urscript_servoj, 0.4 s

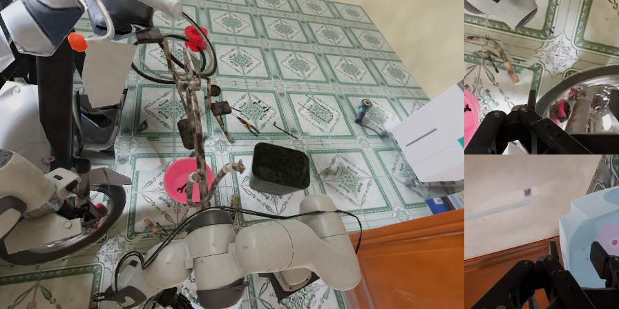R joints 77 71 -1 -86 42 80 116, -92 8 215, -81 -58 -15, 25 -10 -96, 40. L joints -68 -36 49 -157 25 120 -41, 300 271 483, -16 0 -99, 4 100 -1, 76. Camera 65 -4 1218, 40 -33 -86, -36 -91 19
servoj([1.3520, 1.2476, -0.0175, -1.5014, 0.7328, 1.3983, 2.0214]) # right
rq_move(140) # right
servoj([-1.1854, -0.6304, 0.8591, -2.7403, 0.4434, 2.1010, -0.7120]) # left
rq_move(32) # left

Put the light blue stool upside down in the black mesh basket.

servoj([1.3586, 1.2075, -0.0111, -1.5676, 0.7390, 1.4393, 1.9841]) # right
